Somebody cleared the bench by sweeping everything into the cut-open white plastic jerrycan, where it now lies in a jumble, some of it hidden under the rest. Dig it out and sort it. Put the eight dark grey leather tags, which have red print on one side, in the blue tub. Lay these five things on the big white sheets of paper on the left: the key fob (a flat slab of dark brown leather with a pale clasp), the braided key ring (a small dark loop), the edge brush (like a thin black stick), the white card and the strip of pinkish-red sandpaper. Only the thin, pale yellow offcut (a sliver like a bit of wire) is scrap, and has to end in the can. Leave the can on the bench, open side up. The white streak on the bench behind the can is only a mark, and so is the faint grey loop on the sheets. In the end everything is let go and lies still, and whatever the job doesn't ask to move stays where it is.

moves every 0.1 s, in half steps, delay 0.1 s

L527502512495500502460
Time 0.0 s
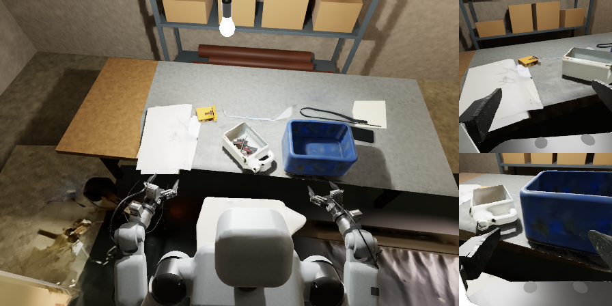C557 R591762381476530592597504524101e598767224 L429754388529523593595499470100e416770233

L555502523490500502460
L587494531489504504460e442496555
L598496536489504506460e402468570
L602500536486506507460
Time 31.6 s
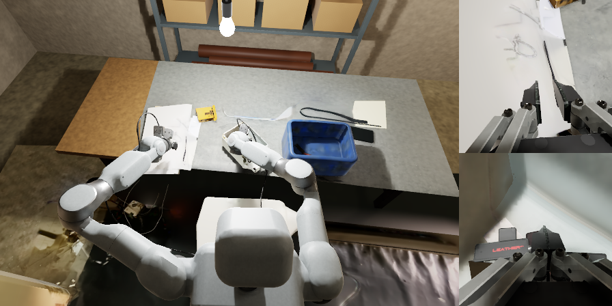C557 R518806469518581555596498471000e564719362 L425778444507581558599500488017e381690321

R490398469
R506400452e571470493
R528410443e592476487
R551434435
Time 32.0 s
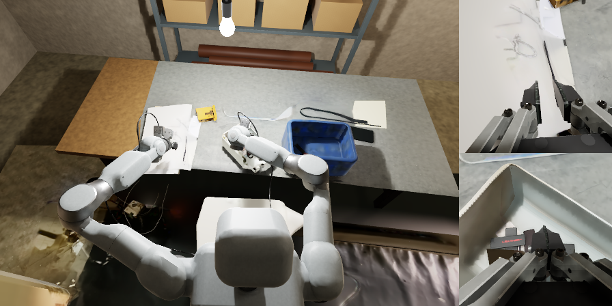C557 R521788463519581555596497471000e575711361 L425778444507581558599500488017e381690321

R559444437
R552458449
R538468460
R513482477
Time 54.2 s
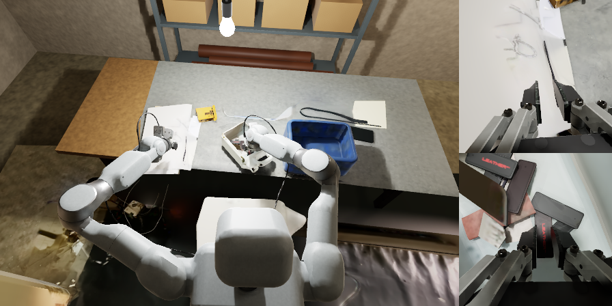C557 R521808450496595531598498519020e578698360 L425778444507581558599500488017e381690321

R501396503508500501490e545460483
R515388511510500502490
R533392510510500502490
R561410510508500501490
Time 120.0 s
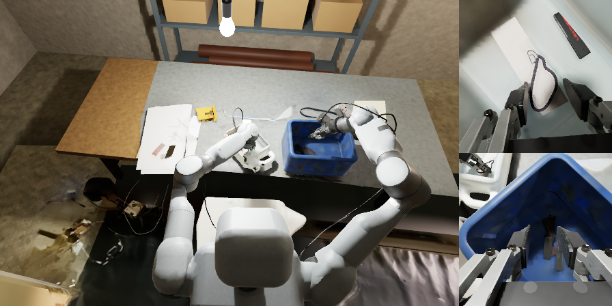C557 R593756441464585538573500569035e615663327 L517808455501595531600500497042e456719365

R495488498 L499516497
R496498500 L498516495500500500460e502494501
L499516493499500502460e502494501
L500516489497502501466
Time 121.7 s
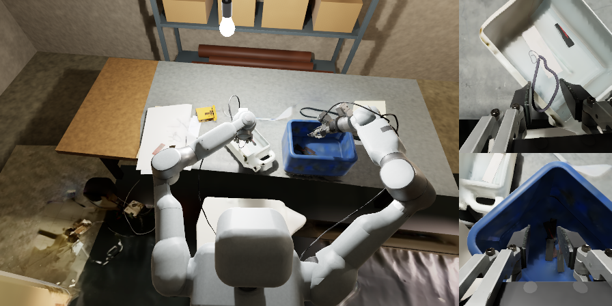C557 R592753441463584539573500568035e616662325 L511778445500595531600500497034e439704364

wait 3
L475500511503500499490
L449500521505500498490
L406500538509500500490
L389504546508500501490
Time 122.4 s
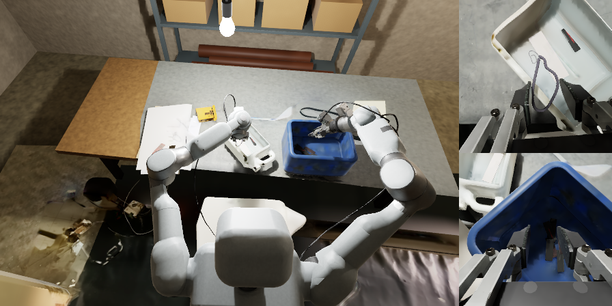C557 R592753441463584540573500568035e616662325 L505777449502594534600499497034e434704363

L377506548506498501490
L377508549506498501490
L371516551506498501490
L365518555507498503490e476424480
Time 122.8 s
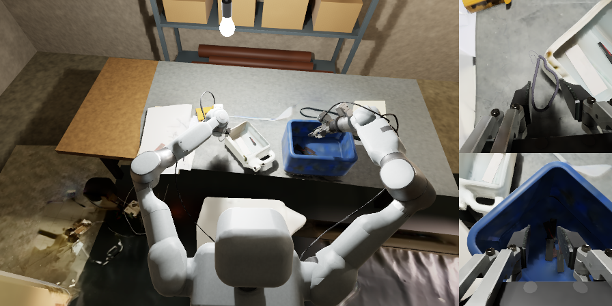C557 R592753441463584540573500568035e616662325 L483779458503592539600498496034e422701359

L359528555506498505490e485446484
L356532556506496505490
L361536554507496503490
L368542550505496502490
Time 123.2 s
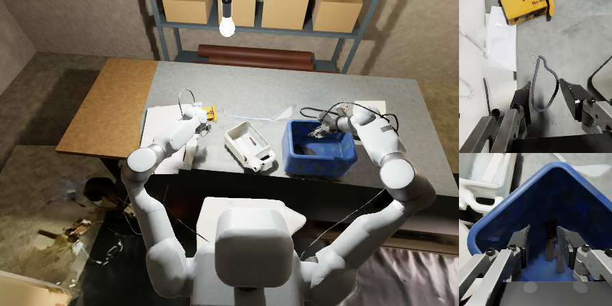C557 R592753441463584540573500568035e616662325 L458784470503590544600499495034e418693356

L371546547504496502490e500524504
L368544550507496503490
L375546549507498503490
L381548545506498501490
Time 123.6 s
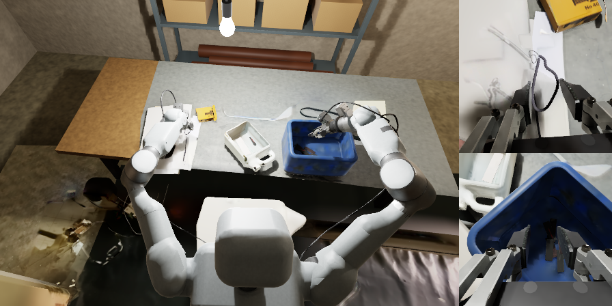C557 R592753441463584540573500568035e616662325 L435792480503588548600499496034e418698357

L418550531
L451554517
L486534507499498502514
L493514501499498502514
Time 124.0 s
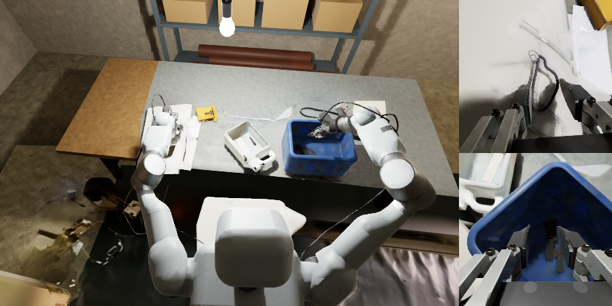C557 R592753441463584540573500568035e616662325 L421802485502587550600499496034e422709359

L494500499500500500512
hold
L496500498
L494500499
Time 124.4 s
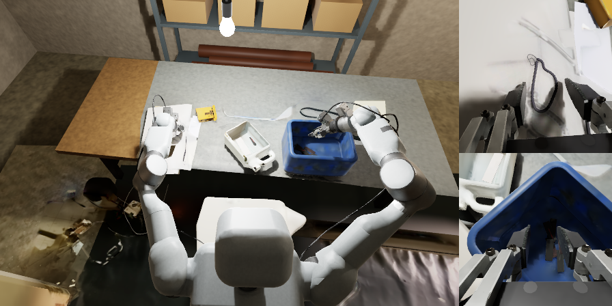C557 R592753441463584540573500568035e616662325 L421802485502587550600499497047e423710360

hold
hold
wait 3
L500488500
L500476500
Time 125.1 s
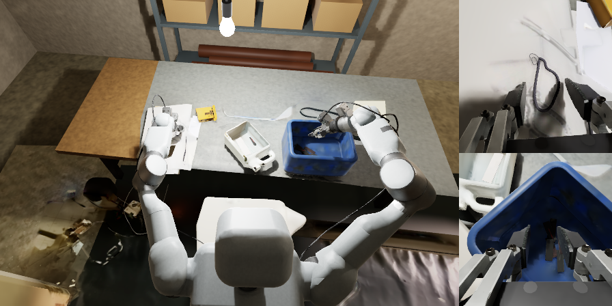C557 R592753441463584540573500568035e616662325 L421802485502587550600499497047e423709359

L528460491502506501500
L557452482504514502500
L602468469505526498500
L625490462505534498500
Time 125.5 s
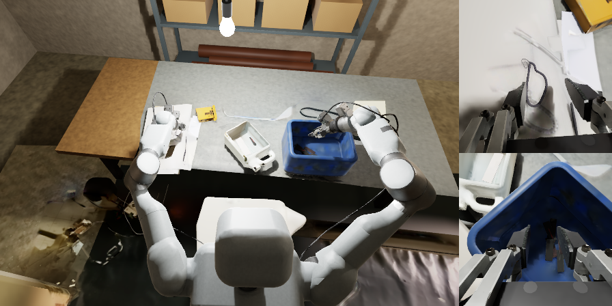C557 R592753441463584540573500568035e616662325 L427795483504585552600501491047e418702357

L633488453503536497500e486454487
L632468452503536497500
L627452457505534498500
L627452457505534498500
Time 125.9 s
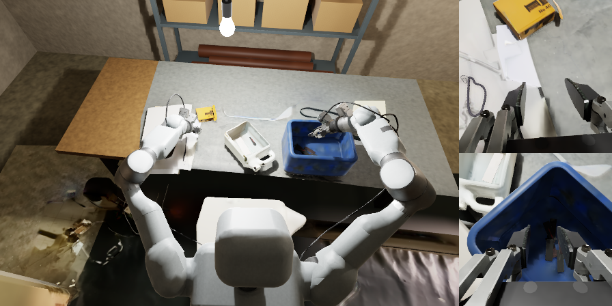C557 R592753441463584540573500568035e616662325 L452790475518583552594501467047e414692354

L631458454504534495500
L630458456504534495500
L636476456504538495527
L639490455507542494527
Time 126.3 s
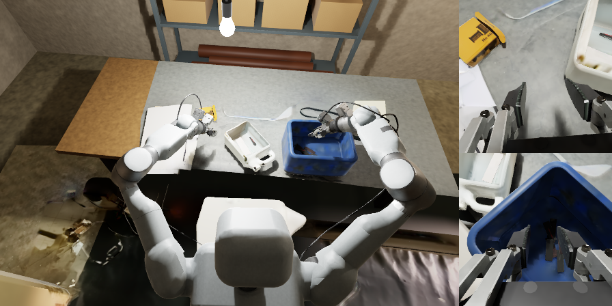C557 R592753441463584540573500568035e616662325 L477782467532581549584500445051e416686353

L633502455504542495519
L628504455504542495505
L601500467504532495500e526516516
L570500477502522496500e517518512
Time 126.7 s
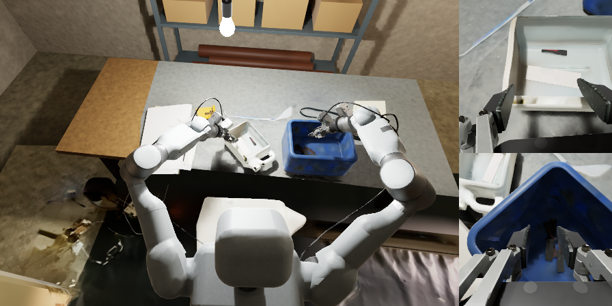C557 R592753441463584540573500568035e616662325 L503781458548578541564501423073e422686356

L537500491500512496500
L516498498
hold
hold
